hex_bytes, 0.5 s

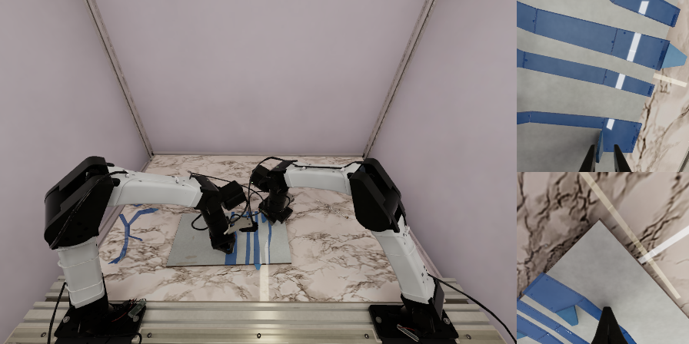R 63 622 457, -5 100 3, 75 6 -65, 0. L -85 610 345, 23 96 -15, 28 -21 -94, 16. Camera 647, 1 64 77, 100 -2 0

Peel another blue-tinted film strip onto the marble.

8008008008027FE7F8FFF8078107D87FB7F8807FFF
